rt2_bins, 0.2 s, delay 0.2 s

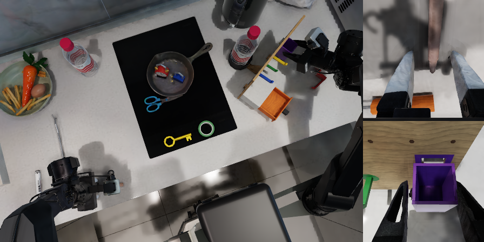R 437 -437 89, 76 42 -50, 49 -87 1, 40. L 263 308 15, -1 -3 -100, -97 24 0, 35. Camera 230 24 906, 15 -6 -99, -38 -93 0

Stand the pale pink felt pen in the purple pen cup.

0 128 128 128 127 127 128 255 128 127 129 128 128 128 255
